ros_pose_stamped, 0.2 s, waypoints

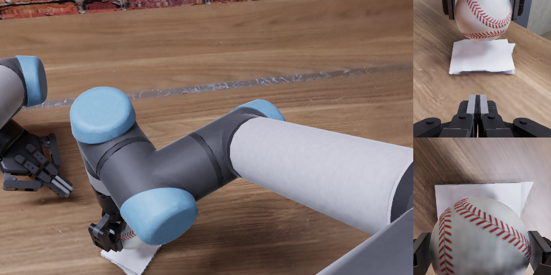R 428 90 79, 0 -1 -100, -77 64 0, 71. L 529 202 59, -57 -68 -45, -77 64 1, 1. Camera 9 32 888, 57 -9 -81, -16 -99 0
right_pose: {position: {x: 0.4279, y: 0.0896, z: 0.0786}, orientation: {x: 0.426, y: -0.905, z: 0.002, w: 0.004}}
right_gripper: {position: 0.0710}
left_pose: {position: {x: 0.5286, y: 0.2018, z: 0.0588}, orientation: {x: 0.362, y: -0.771, z: 0.220, w: 0.475}}
left_gripper: {position: 0.0012}

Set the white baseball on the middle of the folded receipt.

right_pose: {position: {x: 0.4279, y: 0.0897, z: 0.0635}, orientation: {x: 0.426, y: -0.905, z: 0.001, w: 0.004}}
right_gripper: {position: 0.0579}
left_gripper: {position: 0.0000}
